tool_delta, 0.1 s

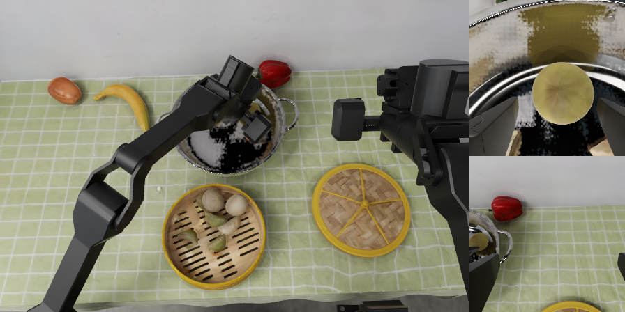R 241 517 334, -2 65 76, 100 0 2, 86. L 22 760 480, 34 81 47, 70 12 -70, 58. Camera 806, -1 91 42, 100 1 0

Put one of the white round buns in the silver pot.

R500500500500500500500 L517501456500499500501
